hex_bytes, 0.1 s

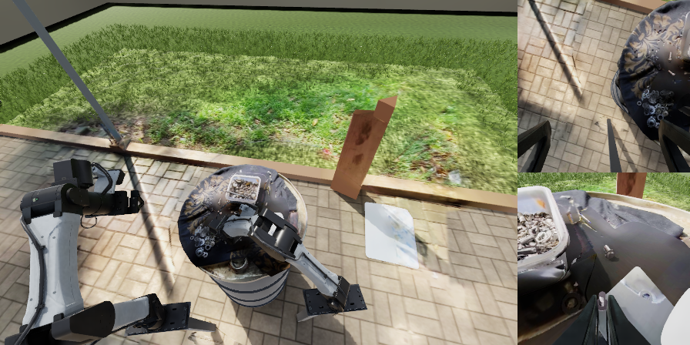R -39 856 439, 51 42 75, 83 -3 -56, 11. L -441 557 328, -6 87 48, 99 1 10, 98. Camera 877, -2 78 63, 100 3 0

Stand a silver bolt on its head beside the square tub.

800800800800800800EE2800800800800800800000
